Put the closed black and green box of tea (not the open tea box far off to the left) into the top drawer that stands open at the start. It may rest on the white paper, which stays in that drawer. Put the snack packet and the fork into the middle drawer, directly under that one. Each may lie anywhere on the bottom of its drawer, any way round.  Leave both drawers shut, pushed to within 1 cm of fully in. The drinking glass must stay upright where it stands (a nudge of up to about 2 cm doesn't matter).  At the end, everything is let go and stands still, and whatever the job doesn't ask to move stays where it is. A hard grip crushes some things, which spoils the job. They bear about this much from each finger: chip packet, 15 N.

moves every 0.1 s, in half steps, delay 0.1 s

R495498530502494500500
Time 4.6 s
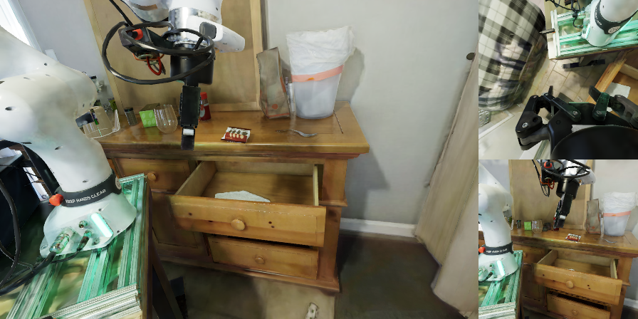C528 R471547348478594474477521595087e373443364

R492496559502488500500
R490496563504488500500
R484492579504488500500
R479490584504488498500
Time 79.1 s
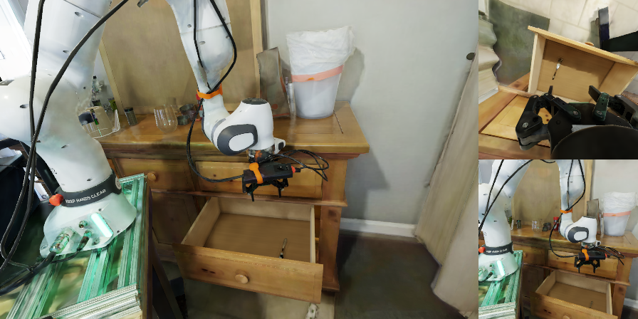C528 R510628409503600506400504494087e460466383

R460374516496456496500
R466374521497454494500
R470372521497454494500
R472372519495454493500
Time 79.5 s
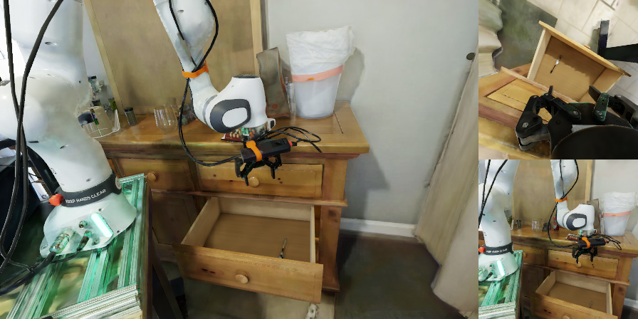C528 R506612413504600505403505476087e448454380

R474374517495454493500
R474376517495454491500
R474378519495456491500
R467378527495454491500
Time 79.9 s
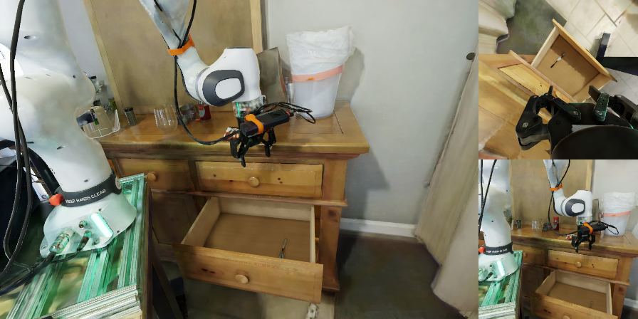C528 R505596418505600504410506456087e434446378

R465376533495452491500
R458386542499452490500
R453396550503454488500
R446416557509458489500
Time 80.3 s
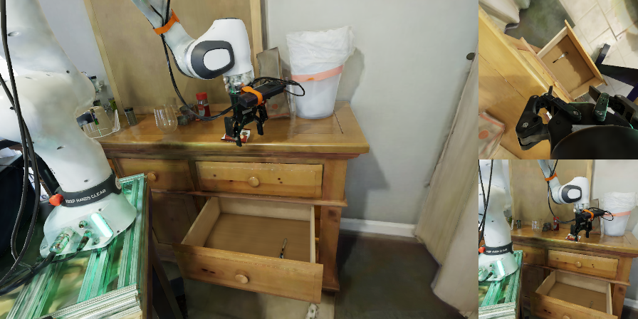C528 R501578426508600505424509436087e416440378

R444430561513460487500
R455452544511470489500
R455460546511472489500
R455466552513470487500
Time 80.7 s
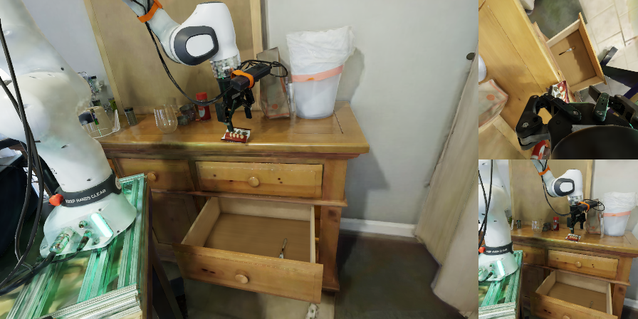C528 R495570434510599511434515427087e406439377

R459470552515472489500
R462482558518470486500
R468494557518470484500
R480500540514476485500
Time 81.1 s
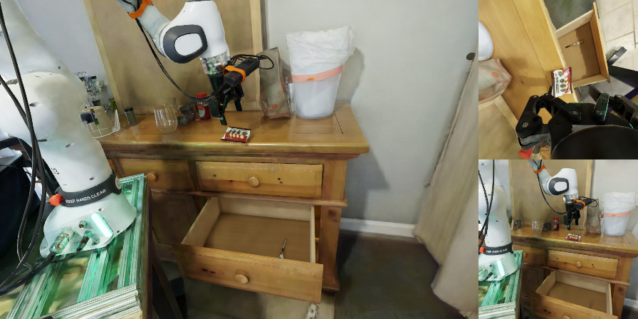C528 R488567444511597519444522420087e401438376

R489516529509484489500
R498526520505490492500
R504534519505494494500
R506536519505496494500
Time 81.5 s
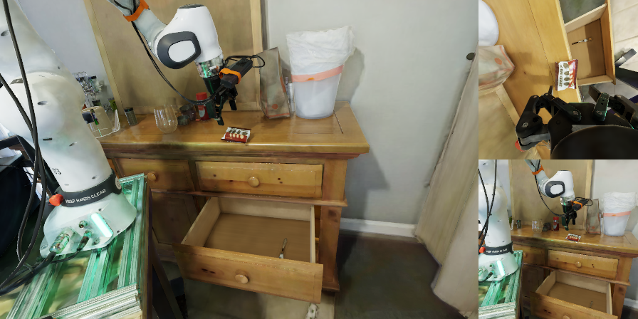C528 R485568449513596524450527418087e402438376

R508534517502496496500
R509530515502496496500
R509524515503496494500
R510520517503496494500
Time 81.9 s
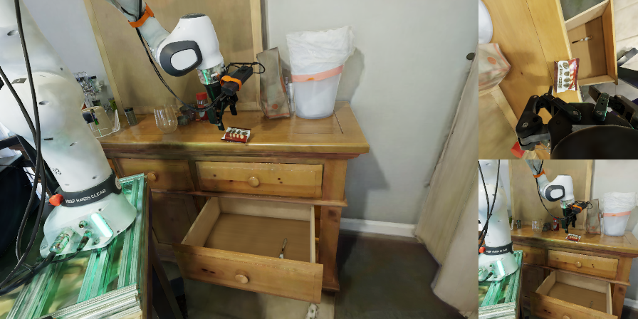C528 R484573450512596524450527418087e406439378

R510518517503496494500
R510516517503496494500
R511510515503496494500
R511506515503494494500
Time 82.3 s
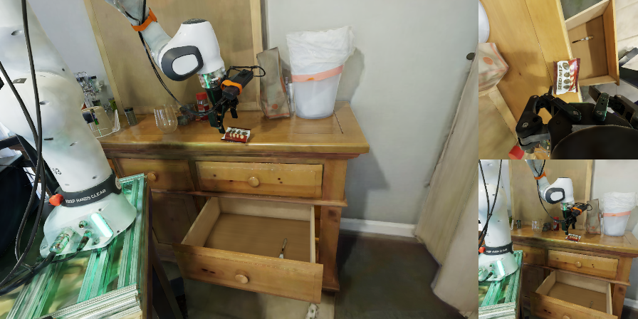C528 R484576450513596524450527418087e409439379

R511502513503494494500
R511498513503494494500
R511498513503494494500
R509498511503496494500
